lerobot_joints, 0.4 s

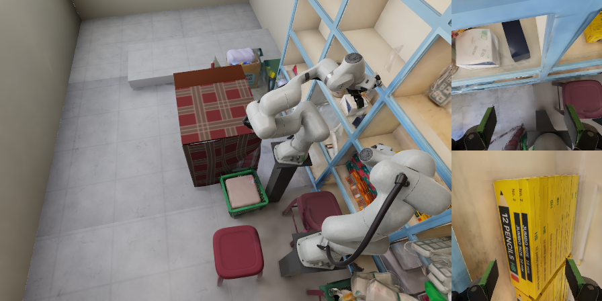R joints 68 3 -21 -141 -98 146 42, 439 54 68, 79 3 -62, 61 4 79, 88. L joints 9 -87 7 -165 3 106 13, 246 369 291, 48 4 -88, 0 -100 -4, 88. Camera -555 -489 1264, 5 53 -85, 100 -9 0
{"right_j1.pos": 67.9, "right_j2.pos": 2.9, "right_j3.pos": -21.1, "right_j4.pos": -141.0, "right_j5.pos": -98.1, "right_j6.pos": 146.2, "right_j7.pos": 42.1, "right_grip.pos": 100, "left_j1.pos": 9.5, "left_j2.pos": -87.1, "left_j3.pos": 6.8, "left_j4.pos": -165.3, "left_j5.pos": 3.4, "left_j6.pos": 106.5, "left_j7.pos": 12.7, "left_grip.pos": 100}

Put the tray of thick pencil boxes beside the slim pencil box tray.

{"right_j1.pos": 72.7, "right_j2.pos": -10.4, "right_j3.pos": -15.6, "right_j4.pos": -152.3, "right_j5.pos": -94.3, "right_j6.pos": 133.4, "right_j7.pos": 43.2, "right_grip.pos": 100, "left_j1.pos": 9.5, "left_j2.pos": -87.1, "left_j3.pos": 6.8, "left_j4.pos": -165.3, "left_j5.pos": 3.4, "left_j6.pos": 106.5, "left_j7.pos": 12.7, "left_grip.pos": 100}
